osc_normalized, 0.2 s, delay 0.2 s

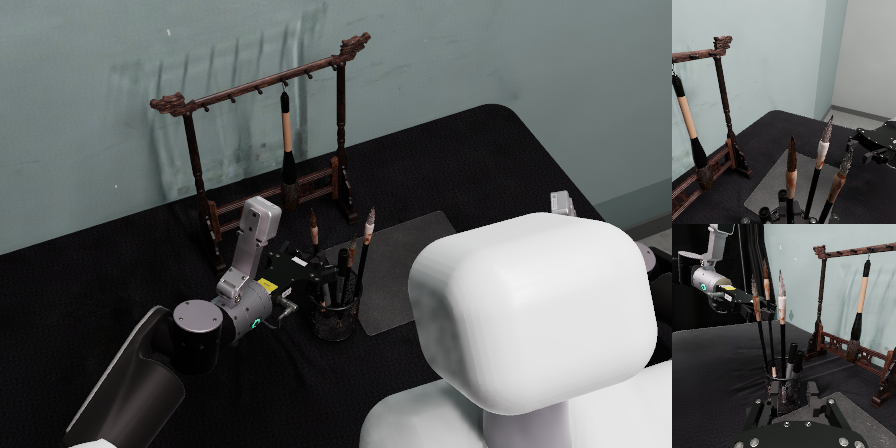R 418 -177 171, 44 90 4, 90 -44 0, 29. L 468 22 210, 51 -80 -33, -84 -54 1, 6. Camera -249 264 1179, 60 -23 -76, -36 -93 -1

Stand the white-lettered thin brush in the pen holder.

[0.000, 0.000, 0.000, 0.000, 0.000, 0.000, 0.12, 0.001, 0.003, -0.032, 0.000, 0.000, 0.000, 1.00]
